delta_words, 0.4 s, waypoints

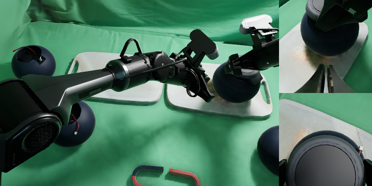R 293 476 460, -16 85 50, 96 1 28, 91. L 172 472 406, 70 61 37, 47 0 -88, 3. Camera 615, 0 80 60, 100 0 0

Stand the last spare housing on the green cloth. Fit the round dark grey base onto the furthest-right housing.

R right 1 down 6 away 2 tipaway 0 close 5 L right 0 close 1
